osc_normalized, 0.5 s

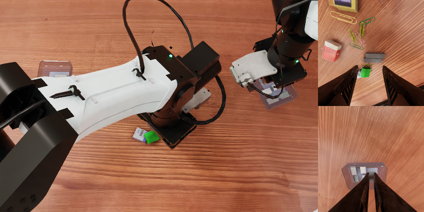R 357 -222 38, 2 1 -100, 93 38 3, 12. L 237 -2 36, 2 -3 -100, -71 -70 1, 58. Camera 12 15 701, 38 0 -92, 2 -100 1

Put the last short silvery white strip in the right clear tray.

[-0.009, 0.006, -0.006, 0.000, 0.005, 0.013, 0.88, 0.003, -0.001, 0.000, 0.000, 0.000, 0.000, -0.27]
